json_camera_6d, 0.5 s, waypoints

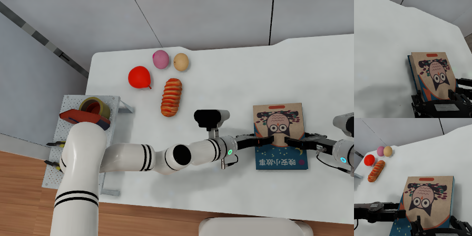R 353 59 814, -34 -13 93, 94 -15 31, 63. L 251 60 839, 79 -11 60, 61 4 -79, 63. Camera 919, -26 -29 -92
{"right": {"position": [0.353, 0.059, 0.814], "rotation": [-0.102, -0.979, -0.177, 0.937, -0.154, 0.315], "gripper": 0.063}, "left": {"position": [0.251, 0.060, 0.839], "rotation": [-0.063, -0.994, -0.092, 0.608, 0.036, -0.793], "gripper": 0.063}}

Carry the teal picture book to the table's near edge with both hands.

{"right": {"position": [0.378, 0.119, 0.788], "rotation": [-0.066, -0.983, -0.170, 0.938, -0.119, 0.325], "gripper": 0.063}, "left": {"position": [0.287, 0.117, 0.812], "rotation": [-0.037, -0.995, -0.097, 0.590, 0.056, -0.806], "gripper": 0.063}}
